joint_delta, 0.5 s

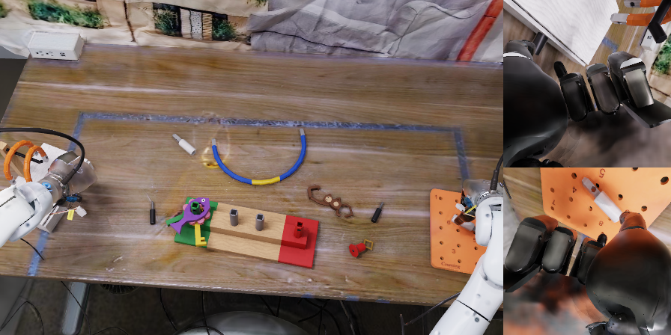R joints -47 -5 33 -104 -89 27 62, 527 -481 69, 0 -2 -100, -91 42 0, 33, tips -2 -140 244, -2 -184 245, 9 -146 145, 33 -145 138, 48 -147 128. L joints 70 67 -1 -106 66 -18 -27, 513 431 65, 16 47 -87, 95 -31 0, 33, tips -38 148 232, -37 190 232, -13 155 133, 7 158 128, 24 168 121. Camera -8 -32 1105, 51 4 -86, 8 -100 0

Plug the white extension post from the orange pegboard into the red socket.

R512490513534498491486503t500499500i500500500 L500500500500500500500503t500500500i500500500m500500500
